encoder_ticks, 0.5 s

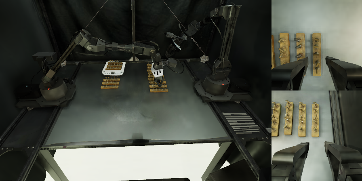R joints -77 12 22 48 54 -103, 363 -251 89, 2 64 -77, 100 -3 0, 27. L joints 3 46 -37 -1 64 8, 37 -143 59, -1 -31 -95, -100 3 0, 32. Camera -696 24 588, 79 -3 -62, -4 -100 -1
1172,2188,2304,2594,2667,874,27,2078,2573,1626,2032,2775,2137,32

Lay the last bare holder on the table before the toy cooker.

1172,2188,2304,2594,2667,874,27,2079,2602,1679,2029,2689,2140,33
